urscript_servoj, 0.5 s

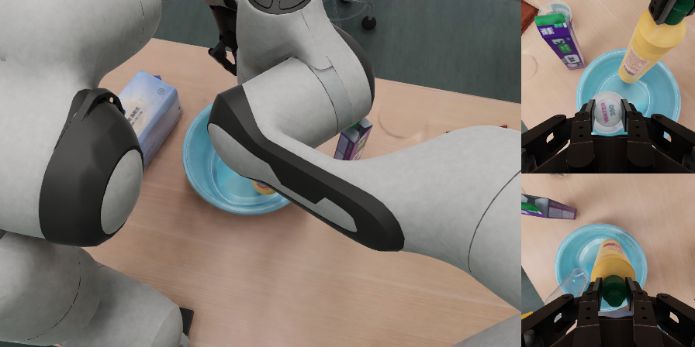R joints 46 -16 1 -137 1 123 111, 318 83 306, 2 4 -100, -94 35 -1, 27. L joints -12 -2 6 -127 -22 108 88, 442 124 267, -29 -33 -90, -77 64 1, 29. Camera -59 11 1061, 37 8 -92, 21 -98 0
servoj([0.7963, -0.2872, 0.0105, -2.3951, 0.0146, 2.1486, 1.9367]) # right
rq_move(175) # right
servoj([-0.2025, -0.0356, 0.0980, -2.2135, -0.3869, 1.8796, 1.5438]) # left
rq_move(168) # left

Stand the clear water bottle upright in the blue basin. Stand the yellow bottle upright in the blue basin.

servoj([0.7872, -0.1825, 0.0111, -2.4106, 0.0308, 2.2879, 1.9848]) # right
rq_move(254) # right
servoj([-0.1815, -0.0951, 0.1183, -2.4037, -0.3607, 2.0174, 1.6304]) # left
rq_move(254) # left
